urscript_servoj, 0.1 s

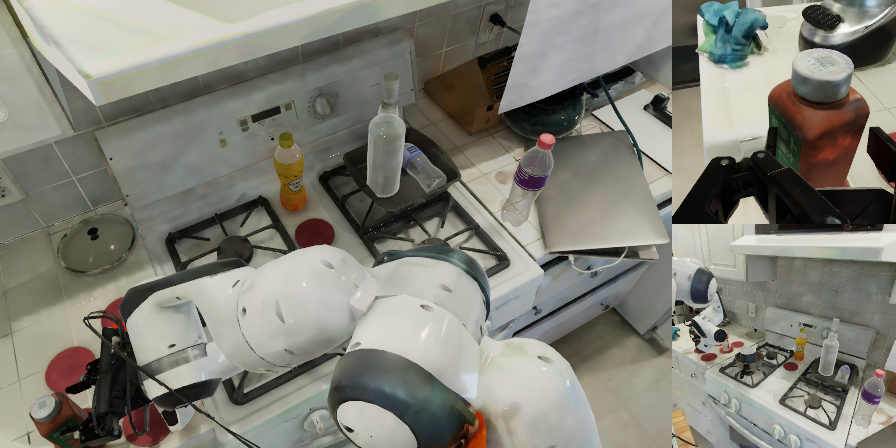R joints 30 33 27 -112 118 148 28, 347 646 95, -3 92 -39, 100 3 0, 66. Camera -4 260 959, 60 -11 -79, -18 -98 0
servoj([0.5298, 0.5723, 0.4629, -1.9608, 2.0553, 2.5818, 0.4881])
rq_move(59)

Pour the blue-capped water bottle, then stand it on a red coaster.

servoj([0.4570, 0.4009, 0.4676, -2.1338, 2.0060, 2.5403, 0.5086])
rq_move(57)
